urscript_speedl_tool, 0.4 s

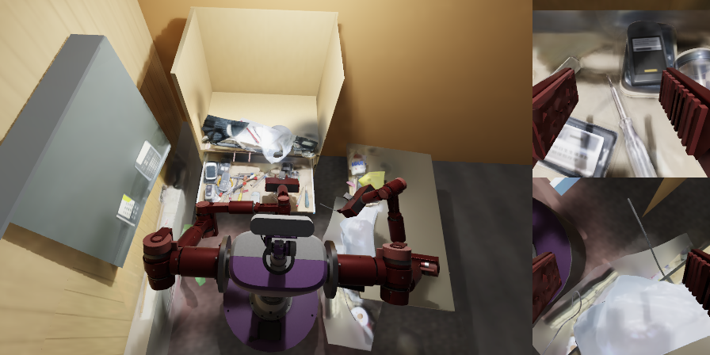R 393 1245 543, -25 94 23, 67 0 74, 75. L 88 1272 714, 2 66 75, 100 1 -3, 50. Camera 1349, 1 87 49, 100 -1 0

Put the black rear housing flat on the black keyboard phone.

speedl(in_tool([0.000, 0.000, 0.000, 0.00, 0.00, 0.00]), a=5) # right
rq_move(48) # right
speedl(in_tool([-0.073, -0.186, -0.175, -0.04, 0.01, 0.03]), a=5) # left
rq_move(116) # left
